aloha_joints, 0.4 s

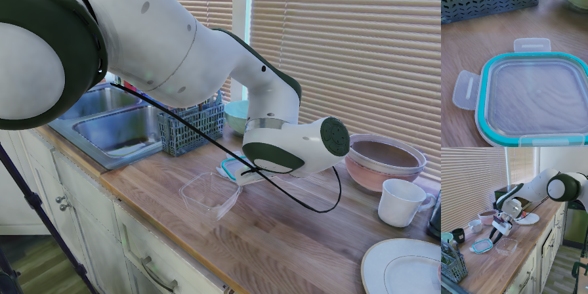R joints -26 34 7 -97 52 126 -70, 698 -100 22, 33 62 -71, 88 -47 0, 67. Camera 134 -432 465, 68 56 -47, 64 -77 1
[-0.454, 0.590, 0.129, -1.690, 0.916, 2.194, -1.217, 0.77]

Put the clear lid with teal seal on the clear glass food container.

[-0.465, 0.590, 0.132, -1.687, 0.918, 2.170, -1.230, 0.78]
